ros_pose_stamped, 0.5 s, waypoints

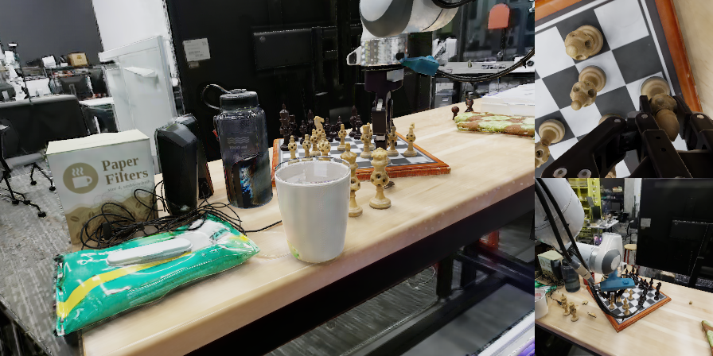R 447 -1 65, 0 0 -100, -57 82 0, 26. Camera -72 584 266, 83 -46 -33, -51 -85 -9
pose: {position: {x: 0.4473, y: -0.0005, z: 0.0651}, orientation: {x: 0.300, y: -0.954, z: -0.002, w: 0.001}}
gripper: {position: 0.0255}

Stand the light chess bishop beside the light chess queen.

pose: {position: {x: 0.4063, y: 0.0249, z: 0.0937}, orientation: {x: 0.378, y: -0.926, z: -0.002, w: 0.002}}
gripper: {position: 0.0000}
